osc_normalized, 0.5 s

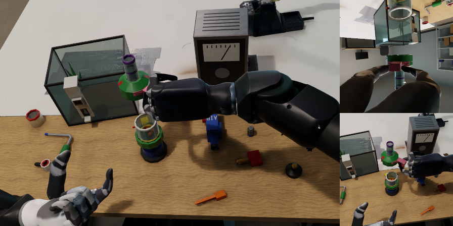R 443 5 228, 57 74 -37, -77 63 6, 17, tips -19 79 180, -21 124 188, -26 87 129, -44 91 126, -64 96 121. L 270 75 239, 60 -26 76, -21 -96 -16, 69, tips 9 82 159, 8 174 162, 19 114 109, 37 109 105, 54 114 103. Camera 12 -189 710, 60 23 -76, 19 -97 -14

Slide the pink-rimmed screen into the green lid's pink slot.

[-0.057, -0.013, -0.063, -0.079, -0.069, 0.076, 1.00, 0.000, 0.000, 0.000, 0.000, 0.000, 0.000, 0.000, 0.000, 0.000, 0.000, 0.000, 0.000, 0.000, 0.000, 0.000, 0.000, 0.000, 0.000, 0.000, 0.000, 0.000, -0.87, 0.000, 0.000, 0.000, 0.000, 0.000, 0.000, 0.000, 0.000, 0.000, 0.000, 0.000, 0.000, 0.000, 0.000, 0.000]
